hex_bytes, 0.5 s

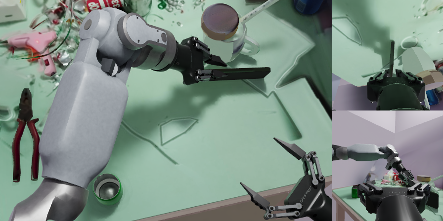R 161 861 243, -78 -9 61, 62 -3 79, 101. L 118 942 458, 69 71 15, -6 -16 99, 19. Camera 1008, 0 93 36, 100 0 0

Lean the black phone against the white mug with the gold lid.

8008008008008008000137CB8C47BF58480FA66D06
